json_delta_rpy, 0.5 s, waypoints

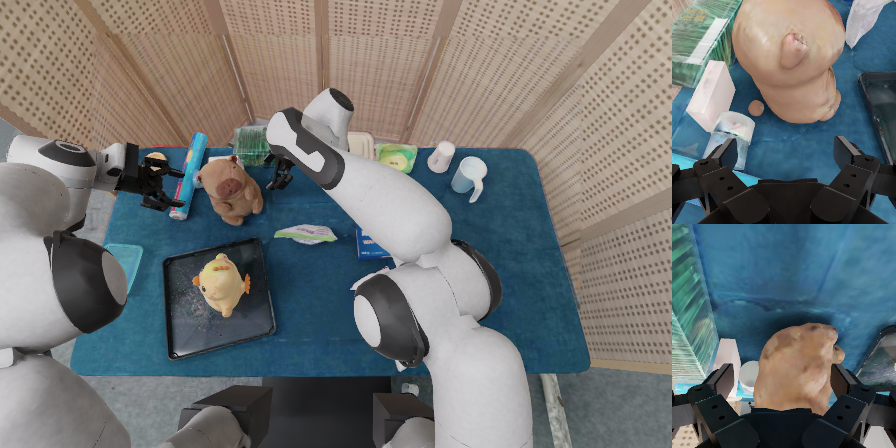R 677 178 109, -14 62 -77, -98 -21 1, 85. L 612 413 115, 16 -66 -73, -97 -26 2, 85. Camera 236 -32 880, 36 1 -93, 5 -100 1

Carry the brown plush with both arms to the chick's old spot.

{"right": {"position": {"x": 4.7, "y": 4.9, "z": 13.7}, "rotation": {"roll": 4.1, "pitch": 0.5, "yaw": 2.0}}, "left": {"position": {"x": 12.9, "y": 0.8, "z": -0.5}, "rotation": {"roll": -0.9, "pitch": -1.5, "yaw": -0.6}}}
